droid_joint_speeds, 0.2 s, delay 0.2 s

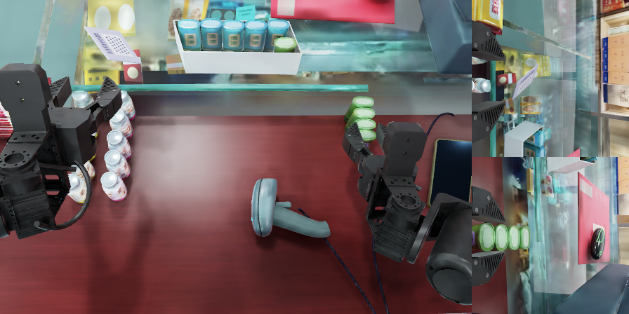R joints -29 -68 61 -124 -81 3 -55, 507 -262 87, 82 -4 -57, -5 -100 0, 39. L joints 95 106 85 -136 107 8 63, 518 209 230, 82 0 -57, 0 -100 0, 56. Camera 149 2 868, 37 -3 -93, -1 -100 2

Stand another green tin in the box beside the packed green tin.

[-0.16, -0.15, -0.11, -0.32, -0.27, 0.18, -0.21, 0.73, 0.00, 0.00, 0.00, 0.00, 0.00, 0.00, 0.00, 0.48]
